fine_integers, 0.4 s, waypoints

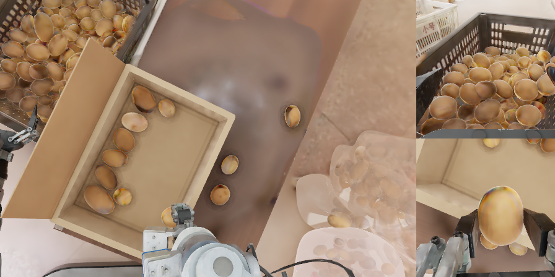R 280 -176 229, 10 16 -98, 99 6 11, 45. L 543 207 103, 95 -16 -27, -16 -99 0, 101. Camera 437 -155 1000, 2 -12 -99, 0 -99 12
27963,-17616,22920,-21131,-22610,-2911,4523,54279,20734,10266,24202,-1965,18270,10140

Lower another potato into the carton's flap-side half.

32422,-9267,14506,-26827,-17512,-2386,3365,54279,20734,10267,24202,-1965,18270,10140
